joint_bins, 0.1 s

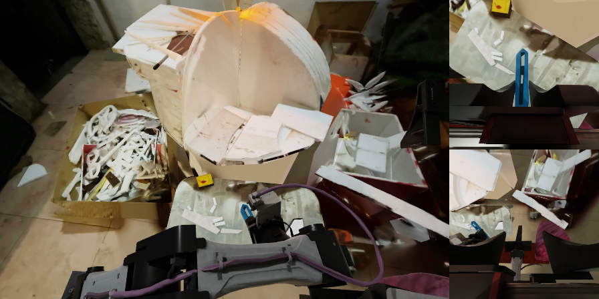R joints -11 85 111 -87 -4 -10, 276 -357 320, 48 -2 -87, -1 -100 2, 87. L joints -80 137 113 -88 -44 -116, 163 -60 57, 64 39 -67, 47 -88 -6, 30. Camera 36 1 628, 56 6 -83, 6 -100 -3

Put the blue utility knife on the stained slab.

128 128 128 128 128 128 255 129 110 119 130 125 144 50
